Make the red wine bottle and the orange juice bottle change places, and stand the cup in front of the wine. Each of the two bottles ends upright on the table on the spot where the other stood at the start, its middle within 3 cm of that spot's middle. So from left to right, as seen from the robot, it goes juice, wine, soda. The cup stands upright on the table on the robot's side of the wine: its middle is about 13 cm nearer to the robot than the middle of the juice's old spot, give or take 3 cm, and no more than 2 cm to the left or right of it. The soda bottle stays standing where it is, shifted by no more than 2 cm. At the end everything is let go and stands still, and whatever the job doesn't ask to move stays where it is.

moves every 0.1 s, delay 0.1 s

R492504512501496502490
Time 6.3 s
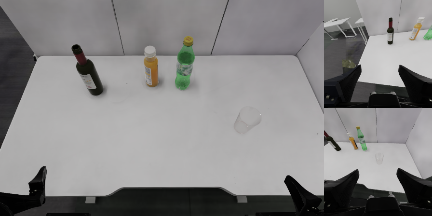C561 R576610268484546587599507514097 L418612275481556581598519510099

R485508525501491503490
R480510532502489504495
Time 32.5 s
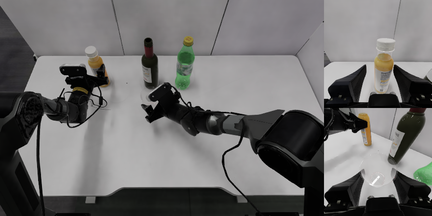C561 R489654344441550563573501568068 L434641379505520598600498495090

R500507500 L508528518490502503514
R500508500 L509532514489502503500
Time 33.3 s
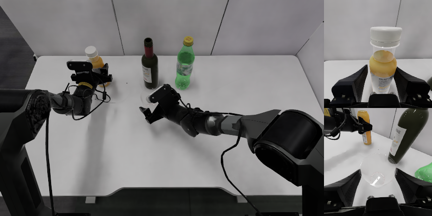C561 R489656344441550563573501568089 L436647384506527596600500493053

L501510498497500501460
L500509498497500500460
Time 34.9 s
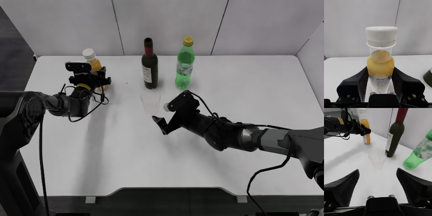C561 R503644329441551563573501568098 L435647380506533594600500494053

R507492493 L499487502504500500490
R507493494 L500488503504500500490
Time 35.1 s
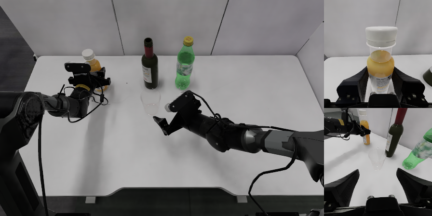C561 R504643328441551563573501568098 L435647379506534594600500494053

R505494495 L500489504504500500490
R504496497 L500489504504500500490
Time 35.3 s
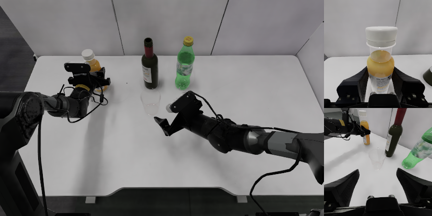C561 R504643328441551563573501568098 L435647379506534594600500494053

R503497498 L500490503503500500490
R502497498 L501492503
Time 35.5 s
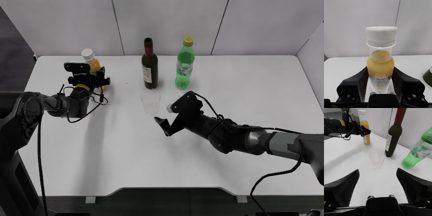C561 R504643327441551563573501568098 L435646379506532595600501494053

R502497499 L500495502
R502497499 L501497502
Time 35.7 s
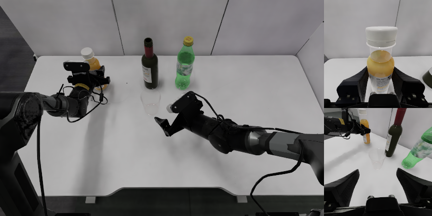C561 R504642327441551563573501568098 L435645379506532595600501494053

R502498499 L500498502
R501499499 L500499502
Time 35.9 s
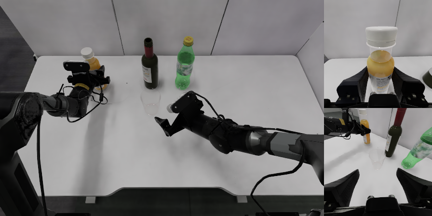C561 R505642327441550563573501568098 L435645380506531595600501494053

L500499501
hold
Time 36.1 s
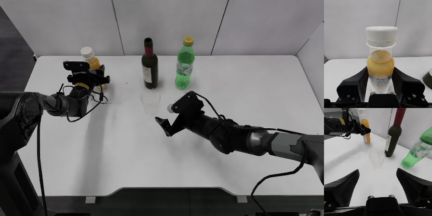C561 R505642327441551563573501568098 L435645380506531595600501494053

hold
hold
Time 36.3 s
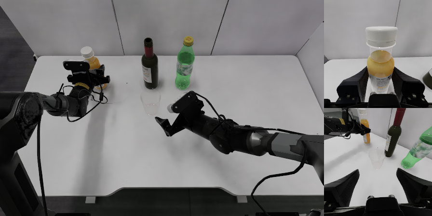C561 R505642327441551563573501568098 L435645380506531595600501494053

L495499492
L490497485500498500490
L488504482
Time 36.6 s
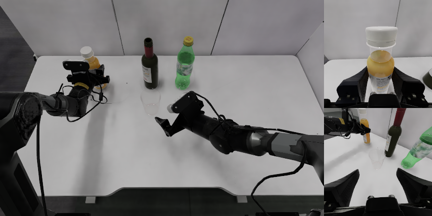C561 R505642327441551563573501568098 L433643378505530595600501494053

L489513484500497499490
L493518489499497499490
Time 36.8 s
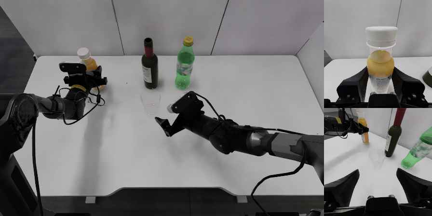C561 R505642327441551563573501568098 L432644376504529595600501495053

L496520493
L498518495
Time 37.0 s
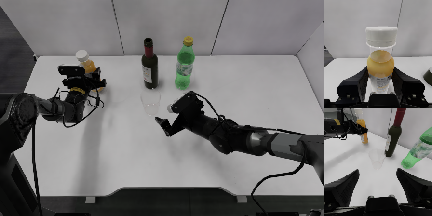C561 R505642327441551563573501568098 L431645376504529596600501496053

L498515495
L498511495498499500520
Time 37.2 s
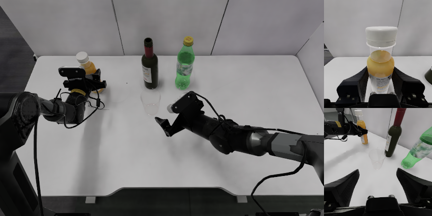C561 R505642327441551563573501568098 L431646376503529596600501496054

L498510496498499500520
L499510496498499500516
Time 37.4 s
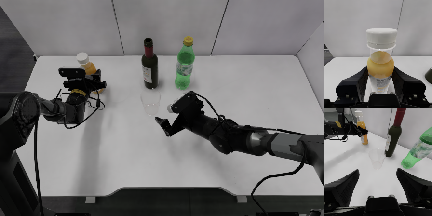C561 R505642327441551563573501568098 L431645376503526597600501496070

L499516494495499500500
L499517494494499500500
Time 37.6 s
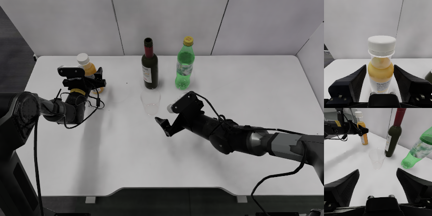C561 R505642327441551563573501568098 L431644376503525597600500497071

L499516494494499500500
L500515495495500500500
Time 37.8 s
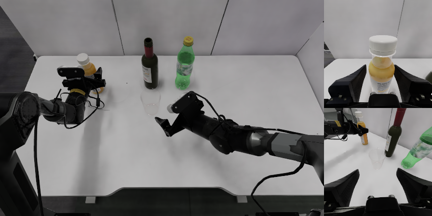C561 R505642327441551563573501568098 L430645376502527596600500498071

L501504484496500500527
L501492473498500500527
